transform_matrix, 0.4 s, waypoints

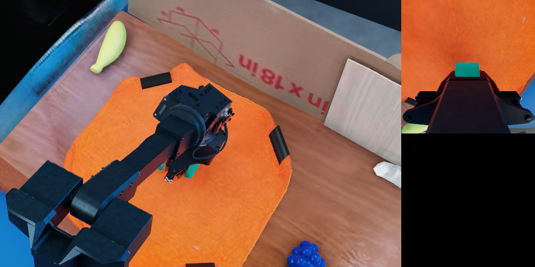R 303 80 49, -12 21 -97, -98 -17 8, 30. Camera 20 -167 843, 37 28 -89, 60 -80 0
matrix: 0.147 -0.982 -0.119 0.303 -0.963 -0.170 0.209 0.080 -0.225 0.083 -0.971 0.049; gripper: 0.030

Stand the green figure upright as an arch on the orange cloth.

matrix: 0.202 -0.970 -0.134 0.302 -0.852 -0.241 0.464 0.076 -0.482 0.021 -0.876 0.034; gripper: 0.000
